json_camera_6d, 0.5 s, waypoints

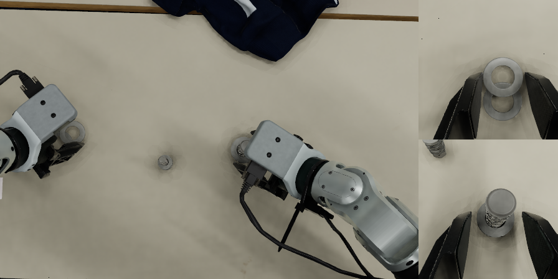R 54 15 655, -64 -28 71, 50 -86 12, 43. L -200 -7 679, 37 -18 91, 64 76 -11, 35. Camera 683, 0 -13 -99
{"right": {"position": [0.054, 0.015, 0.655], "rotation": [-0.580, -0.435, -0.689, 0.502, -0.857, 0.119], "gripper": 0.043}, "left": {"position": [-0.200, -0.007, 0.679], "rotation": [0.675, -0.623, -0.395, 0.637, 0.762, -0.113], "gripper": 0.035}}

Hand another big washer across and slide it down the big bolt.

{"right": {"position": [0.072, 0.018, 0.628], "rotation": [-0.466, -0.518, -0.718, 0.487, -0.827, 0.280], "gripper": 0.043}, "left": {"position": [-0.198, -0.012, 0.661], "rotation": [0.673, -0.623, -0.398, 0.636, 0.762, -0.117], "gripper": 0.000}}
